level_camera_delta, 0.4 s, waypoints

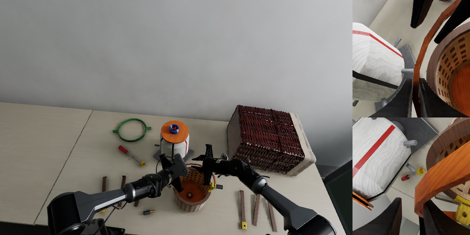R 107 750 392, -63 66 41, -9 46 -88, 22. L 36 765 378, 45 64 63, 50 40 -77, 7. Camera 962, 2 75 66, 100 -3 0

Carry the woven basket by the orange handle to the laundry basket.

R501503499500499499499 L500500500500500500493
